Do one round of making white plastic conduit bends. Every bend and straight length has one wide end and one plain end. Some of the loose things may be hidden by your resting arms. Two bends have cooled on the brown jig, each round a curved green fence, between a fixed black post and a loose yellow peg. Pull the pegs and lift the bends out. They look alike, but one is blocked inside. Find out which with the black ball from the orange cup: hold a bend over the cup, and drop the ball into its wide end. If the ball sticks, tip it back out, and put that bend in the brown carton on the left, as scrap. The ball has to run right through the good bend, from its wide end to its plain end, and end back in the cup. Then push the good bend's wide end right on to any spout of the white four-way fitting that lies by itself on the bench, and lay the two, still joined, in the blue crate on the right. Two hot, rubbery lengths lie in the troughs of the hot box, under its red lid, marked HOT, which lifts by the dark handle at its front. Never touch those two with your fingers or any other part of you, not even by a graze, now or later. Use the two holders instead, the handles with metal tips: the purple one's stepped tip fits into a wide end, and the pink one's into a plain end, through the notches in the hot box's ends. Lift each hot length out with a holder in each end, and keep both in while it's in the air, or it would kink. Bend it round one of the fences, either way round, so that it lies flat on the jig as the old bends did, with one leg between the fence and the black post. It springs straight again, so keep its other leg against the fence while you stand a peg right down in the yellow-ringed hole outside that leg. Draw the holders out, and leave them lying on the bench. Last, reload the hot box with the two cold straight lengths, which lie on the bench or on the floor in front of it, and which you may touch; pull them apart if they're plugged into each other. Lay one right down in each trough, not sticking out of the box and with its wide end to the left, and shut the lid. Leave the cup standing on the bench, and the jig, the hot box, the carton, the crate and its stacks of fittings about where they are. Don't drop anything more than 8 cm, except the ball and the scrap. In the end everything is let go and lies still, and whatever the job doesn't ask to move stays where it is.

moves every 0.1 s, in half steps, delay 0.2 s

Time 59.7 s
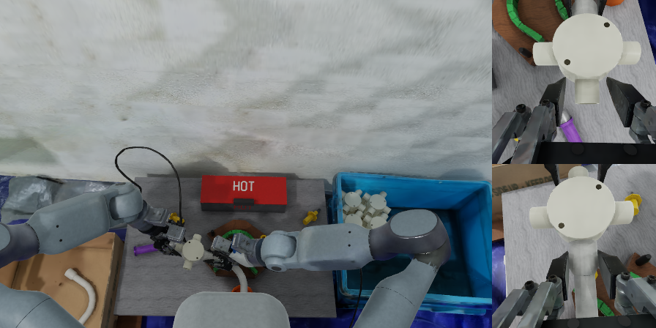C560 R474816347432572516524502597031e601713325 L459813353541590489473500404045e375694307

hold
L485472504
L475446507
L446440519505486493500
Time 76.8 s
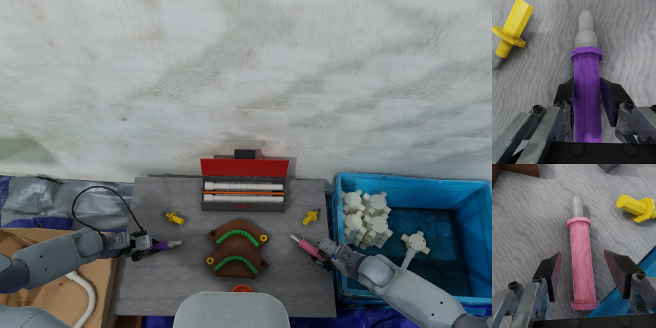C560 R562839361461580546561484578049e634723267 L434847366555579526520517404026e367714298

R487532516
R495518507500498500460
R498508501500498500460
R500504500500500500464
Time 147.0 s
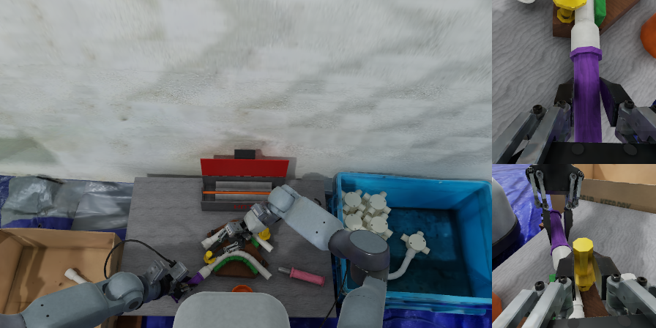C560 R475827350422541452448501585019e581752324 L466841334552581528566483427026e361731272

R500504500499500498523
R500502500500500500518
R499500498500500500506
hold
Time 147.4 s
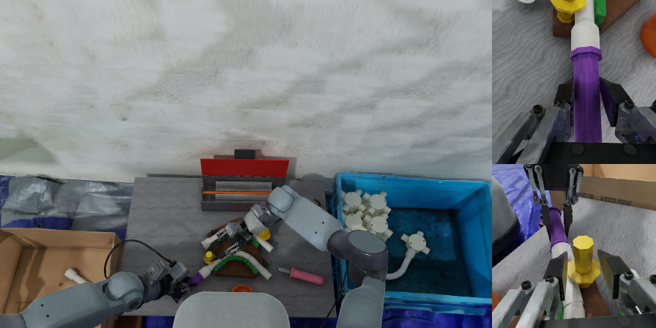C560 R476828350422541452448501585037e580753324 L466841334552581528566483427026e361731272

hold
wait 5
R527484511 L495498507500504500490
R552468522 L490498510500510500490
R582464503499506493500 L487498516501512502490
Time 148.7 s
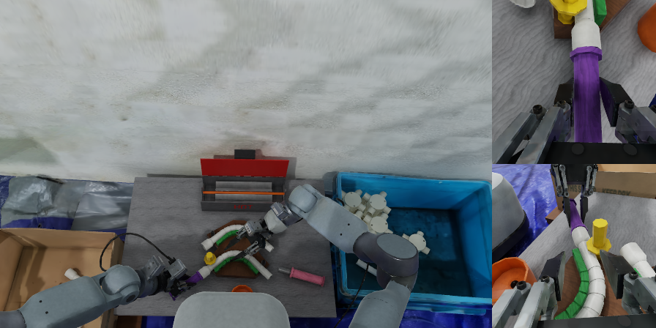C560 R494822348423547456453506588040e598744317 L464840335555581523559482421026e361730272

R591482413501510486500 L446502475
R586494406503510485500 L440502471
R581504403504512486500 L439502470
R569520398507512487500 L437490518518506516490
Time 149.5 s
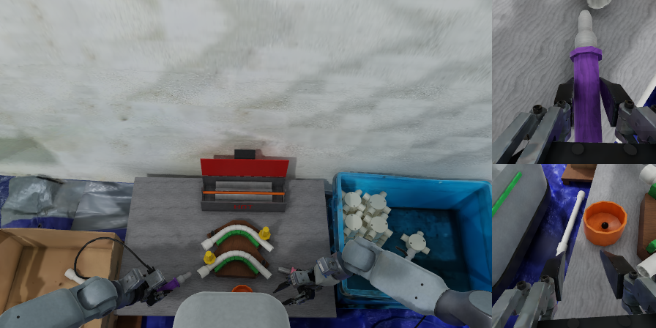C560 R530827314430568476474507596040e632724278 L446838332546583530554501416026e357718264

R526588409509520480500 L482546532509498505490
R533594417507524471500 L486546514503496503490
R539596424507526464500 L486532511
R533572442503520469500 L486514514504498502520
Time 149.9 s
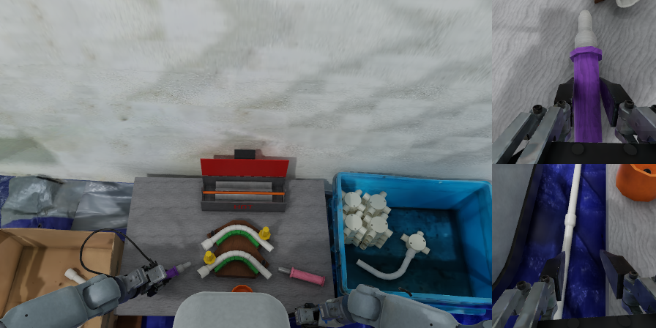C560 R537845297440580494490500600040e635721266 L445843341544581538547516413026e358722266

R525552454498514476500 L487504513504498502520
R510526481500508487500 L487500516504498502517
R496506488 L489500514504498502506
R496500498 L489500514
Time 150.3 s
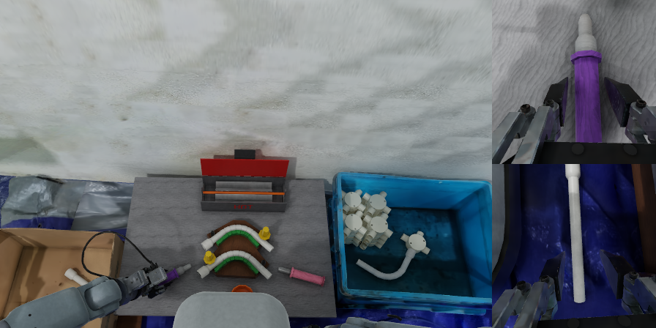C560 R545859288458591504504498600040e635724265 L444845340544581539547516413042e359724267

R496500498 L489500514
L490500510
L495498507
L497498505
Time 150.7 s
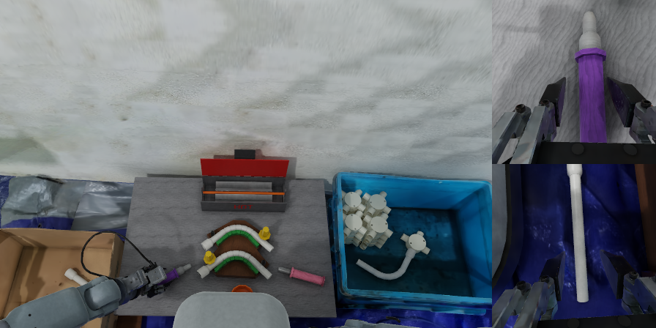C560 R545859288459591504505498600040e635724265 L443846341544581540548517414045e359724267

L498498504
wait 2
R488524502 L486474489
R477548503 L474450475
R473564501 L494434445494514499493
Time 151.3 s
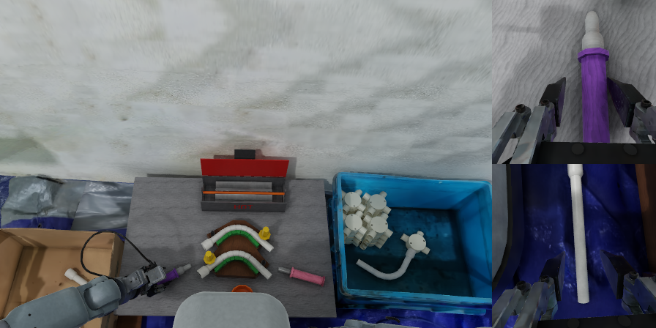C560 R544860288458591504505498600040e634726266 L442845341543581540548517414045e358722266

R476568502 L520430420490526498493
R476570502 L533444404493534501495
R477570503 L542460391494538502500
R480562504 L549498386496534508500
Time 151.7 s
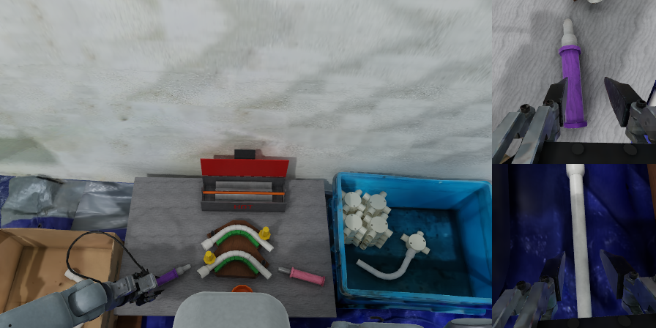C560 R537872288458591504505498600040e630737273 L441833329547583532537514408039e356711259

R483552504 L547532384497528515500
R487540506e482536500 L554564389494524518500
R489532506e485530497 L555578403495520519500
R497518505500500500460 L557588418492518519500
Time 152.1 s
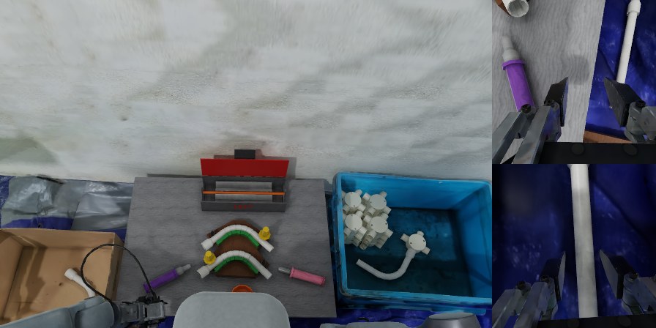C560 R532883288458591503504498600040e625747277 L448836309544588520513516402039e357710258

R501506504501500502460 L557590425488516517500
R502502506503500500473 L542576447491512515500e528604528
R504500505502500499480 L528558459493508511500e527580514
R504500505500500500480 L514530476495502507500
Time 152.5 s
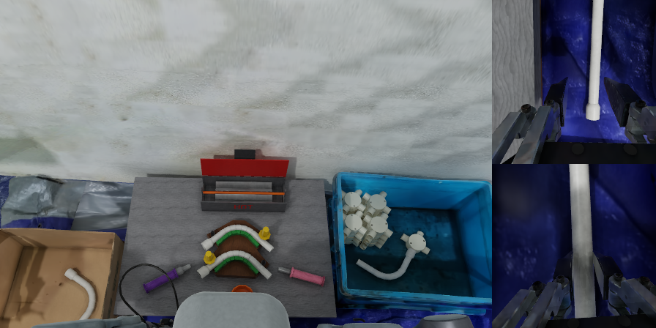C560 R531886288458591503504498600022e623750277 L459853295533594512498513401039e360730268

R504502505500500500480 L502510490
R504502505 L499504493
R503500503 L499502493
R504500505 L499502493
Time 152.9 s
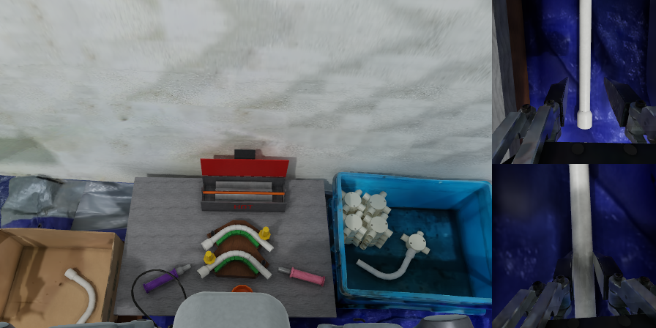C560 R531886288458590503504498600022e623750276 L462858291530595509496511401039e363739270

R504500505 L499502493
R503500503 L499502496
R503500503
hold
hold
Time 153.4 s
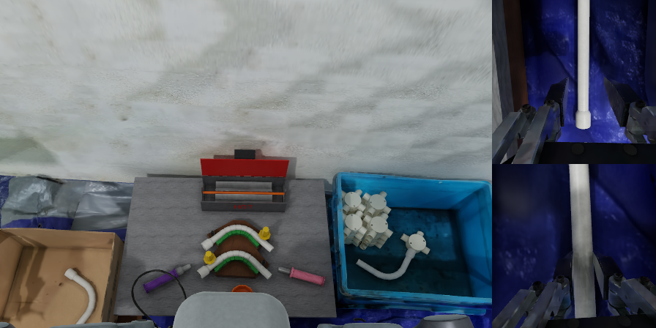C560 R531886289458591503504498600022e623750276 L462858291530595509496511401039e363740270

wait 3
L508526501
L515550503
L517566505
L518570506
L518572506
L516570507
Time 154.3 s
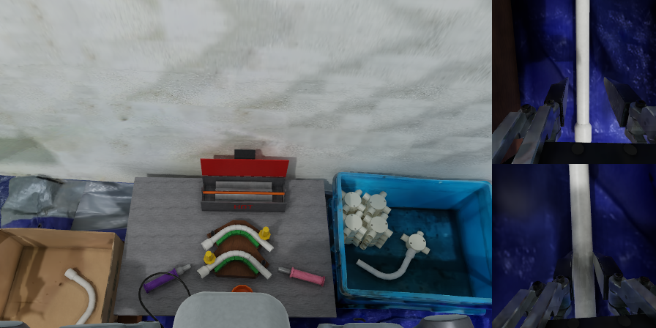C560 R531886289458591504504498600022e623750276 L465868291530595509496510401039e367747272

L513562507
L511554507
L509542505
L507534505
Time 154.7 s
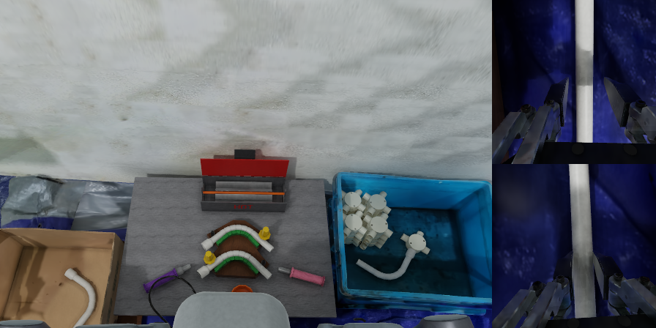C560 R531886289458591504504498600022e623750276 L469881292530595508496510401039e373757274

L504518502502498499462
L501506502502498499462
L500500500499500498474
L500500503499500498480
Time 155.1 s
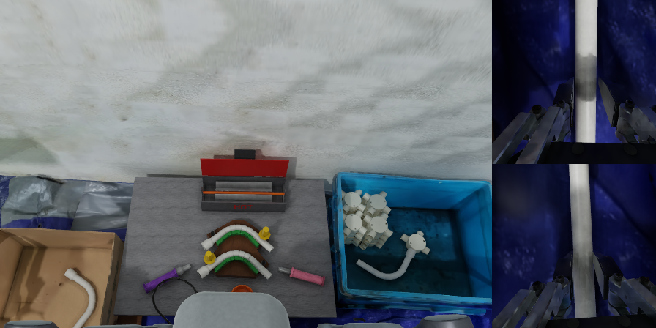C560 R531886289458591504504498600022e623750276 L470887293530595509496511401024e376760275

L500500503500500500480
L500500503500500500480
hold
hold
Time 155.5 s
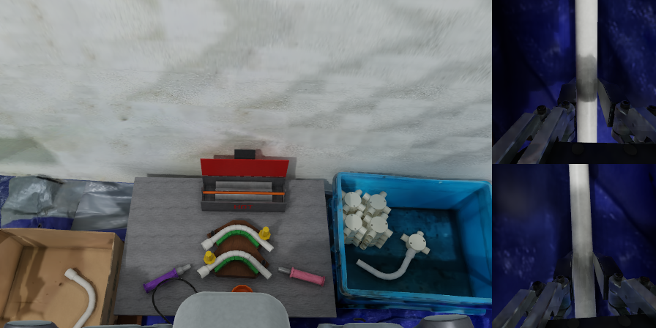C560 R531886289458591504504498600022e623750276 L471887293530595509496510401022e376760275

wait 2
R500488500 L501488502
R500476500 L501476502
R497460500 L498458501
R497450500 L498448501
R502454499 L496454501
R504464499 L493464501
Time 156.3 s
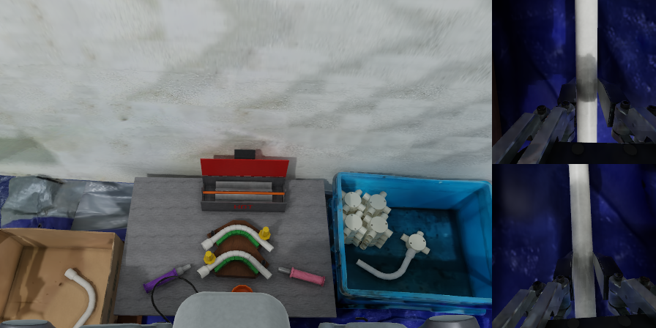C560 R532881289458591504505498600022e625747276 L471881293530595508496510401022e374758275

R514480499 L480478501
R526488500 L473488501
R534492498 L463492502
R535492495 L464492501
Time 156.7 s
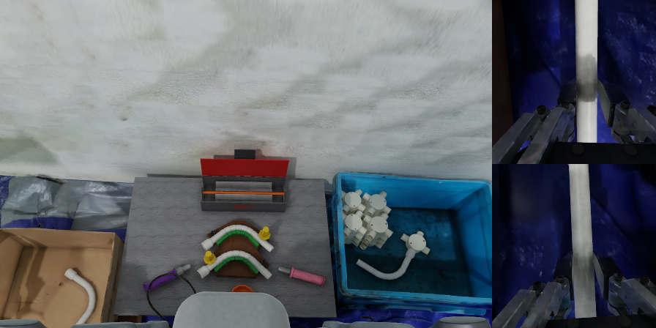C560 R534875289458591504505498600022e628742274 L468875293530595509496510401022e371753274

R519496495 L480494501
R505500496 L496496498
R495498497 L506496498
R493498495 L505496496
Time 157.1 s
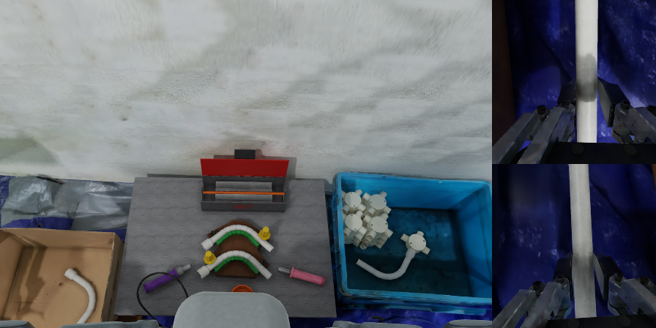C560 R540874289459591504505498600022e630738271 L462875294529595509496510401022e368748272

R493498495 L505496496
R495500497 L505498496
R496500498
hold
hold
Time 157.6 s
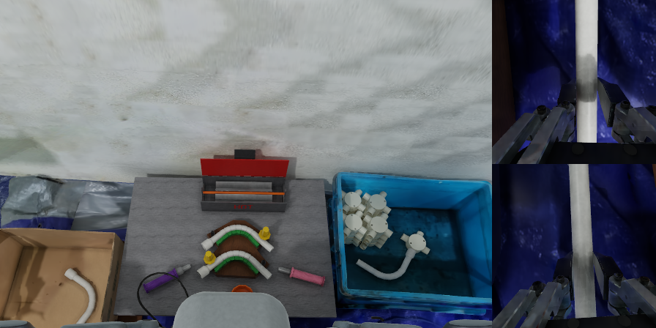C560 R540874289458591504505498600022e630737271 L462874293530595509496510401022e368748272

hold
R501464502504496499490
R505428503507492499490
R506392513510490502490
R504374520511488504490
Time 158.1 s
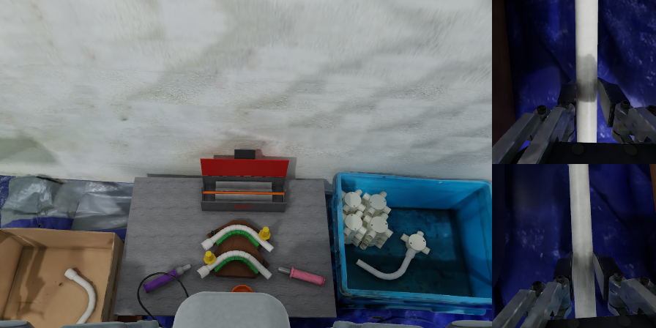C560 R540870289458591504502496600022e631734270 L462874293530595509496510401022e368748272

R496368537509490505490 L497464500499500496490
R486370550506490508490 L496428498499502493490
R480378573502492509490 L494392505500502490490
R478388587496496508490 L499372508499504486490
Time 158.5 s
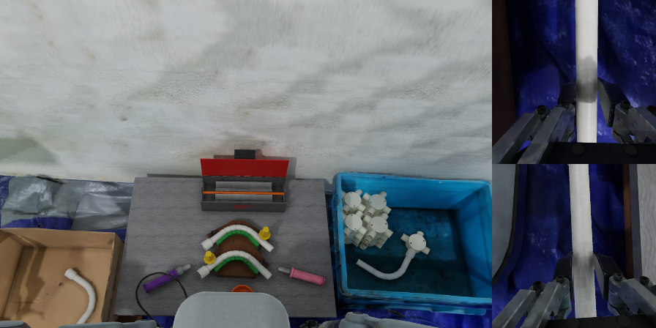C560 R541846292456590505494492599022e636719261 L462870292531595508496510401022e366744271

R472404608494498508490 L501366520500506484490
R471418616489500509490 L504368530500506484490
R466434629488500510490 L507376553500508484490
R468448635486502509490 L511384574503512485490
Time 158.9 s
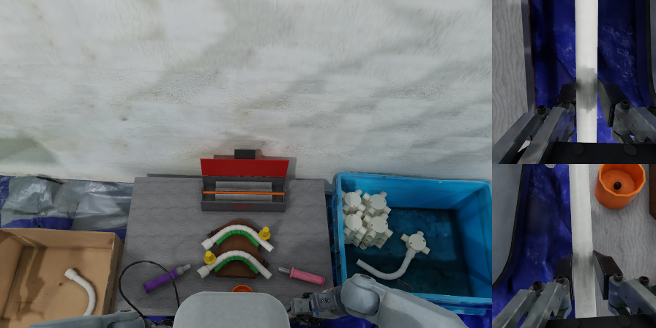C560 R536825307450586496491499600022e636716262 L461846293541591504493508401022e359726266

R465460637485506507490e466568597 L511404602506512488490
R465466637484508505490e457568599 L514422618507510489490
R459474637482508507490 L515444635508506494490
R460482638485508504490 L513460639507504496490
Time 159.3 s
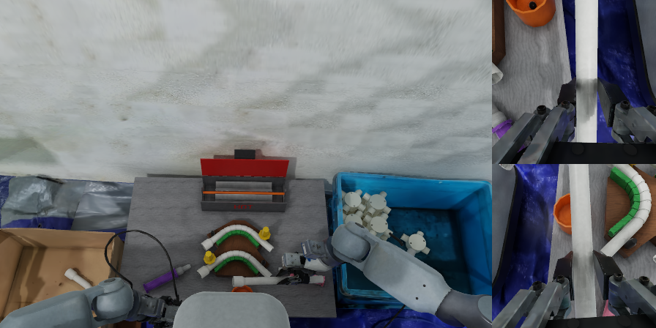C560 R528815331445582485491512599022e630726281 L464824306550586499485508401022e357717264

R462488640488508502490 L511476643508500501490
R463494636490508500490 L508484646510498502490
R462500637496508498490 L507492644511494507490e534564567
R465506634499508493490 L502496645510488512490e541562570
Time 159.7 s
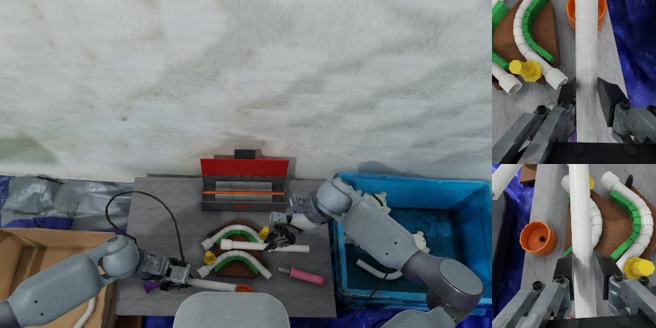C560 R518811356442578478493522597022e617735303 L468817332552585501482512402022e361726275

R467514633507506489490 L507500639509486511490
R467518633514506486490 L504502641510484512490
R468526629524506478490 L500504639511482517490
R469530626530504473490 L498508633511480520490
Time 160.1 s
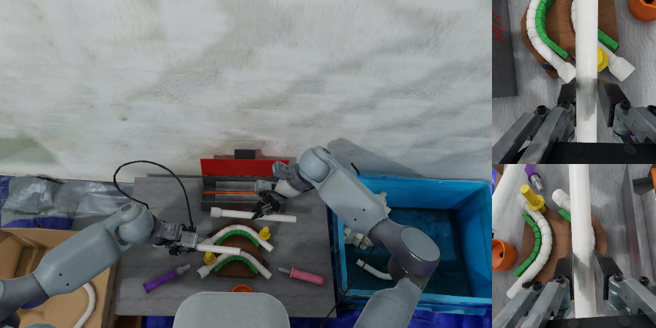C560 R509814383445582481498521598022e599736321 L469817359545589510487518402022e369737290

R477534586523502481490 L498506605507484515490
R489538553516502487490 L498504579506488511490
R505528525506502492490 L494504543502492506490
R499508506 L496500514
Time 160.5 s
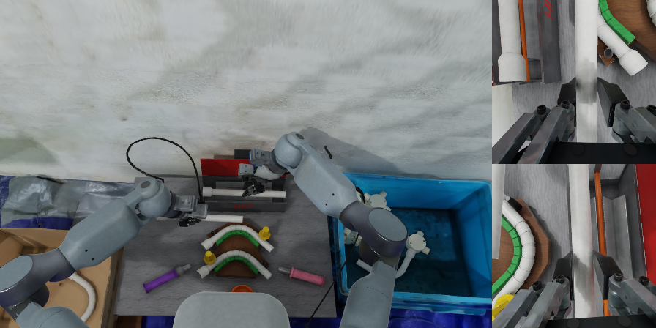C560 R503820404458591498501503600022e584735331 L470818383533592521495524403022e379741304

L494500502
L497500503
L497500503
L497498503
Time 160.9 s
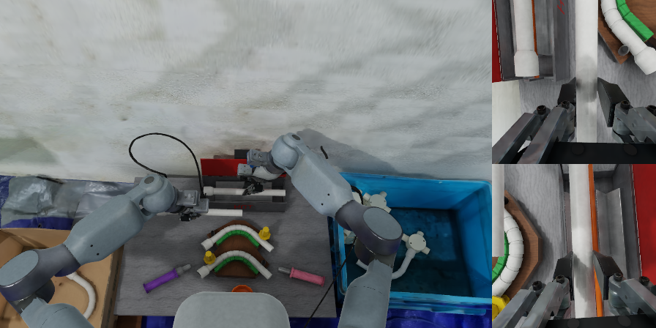C560 R503822405460592499501501600022e582735331 L470819386531592522497524403022e381741307

hold
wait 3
R500520500
R500542500
R500552497
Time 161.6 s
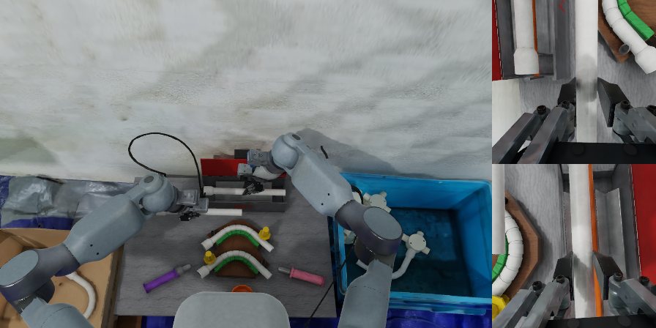C560 R503823406460592500501501600022e582736331 L469818387531592522497524403022e381741307

R502548496
R502538499
R499534498
R499520498500498500514
